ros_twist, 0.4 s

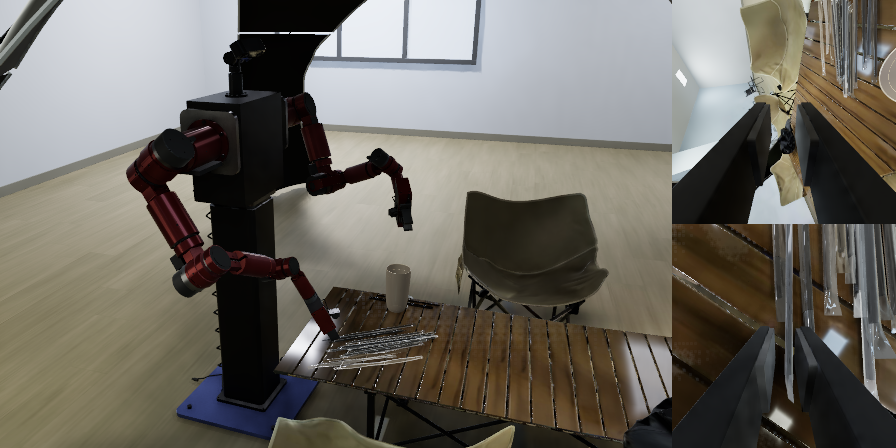R 384 -156 19, 37 27 -89, 59 -81 0, 14. L 546 106 314, 39 -83 -40, -10 40 -91, 18. Camera 952 -1674 976, -32 88 -34, 94 34 0

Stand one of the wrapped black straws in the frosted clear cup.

right_twist: {linear: {x: 0.000, y: 0.001, z: -0.007}, angular: {x: 0.00, y: 0.00, z: 0.00}}
right_gripper: {position: 0.015}
left_twist: {linear: {x: 0.000, y: 0.000, z: 0.000}, angular: {x: 0.00, y: 0.00, z: 0.00}}
left_gripper: {position: 0.018}
